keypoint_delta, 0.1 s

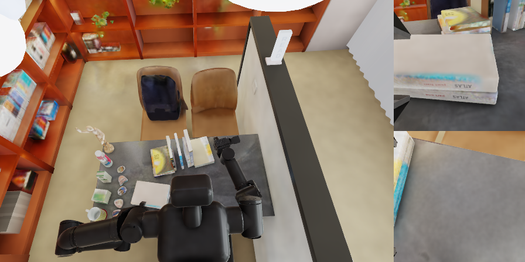R 119 1399 643, -8 97 25, 32 26 -91, 106. L -355 1394 247, 10 61 79, -7 79 -60, 70. Camera 1480, -2 87 49, 100 2 0

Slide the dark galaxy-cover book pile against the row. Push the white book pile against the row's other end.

R495515509508511494504497480 L494468526500508492500504501
